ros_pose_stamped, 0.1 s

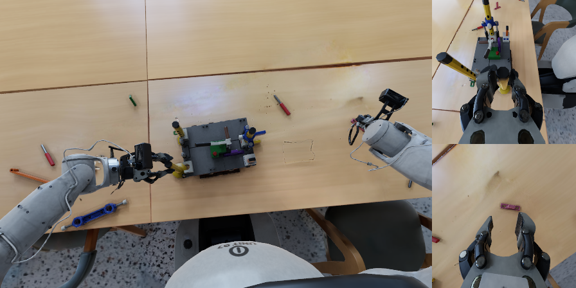R 442 -554 106, 46 -40 -79, -63 -78 4, 50. L 330 168 208, 8 -90 -42, -100 -9 0, 24. Camera 238 32 909, 20 -2 -98, -9 -100 0
right_pose: {position: {x: 0.4416, y: -0.5539, z: 0.1057}, orientation: {x: 0.895, y: -0.310, z: 0.297, w: 0.123}}
right_gripper: {position: 0.0503}
left_pose: {position: {x: 0.3301, y: 0.1684, z: 0.2085}, orientation: {x: 0.621, y: -0.569, z: 0.396, w: 0.365}}
left_gripper: {position: 0.0238}

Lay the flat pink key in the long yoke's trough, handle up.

right_pose: {position: {x: 0.4408, y: -0.5646, z: 0.1016}, orientation: {x: 0.885, y: -0.334, z: 0.298, w: 0.128}}
right_gripper: {position: 0.0519}
left_pose: {position: {x: 0.3301, y: 0.1684, z: 0.2084}, orientation: {x: 0.622, y: -0.569, z: 0.396, w: 0.365}}
left_gripper: {position: 0.0000}
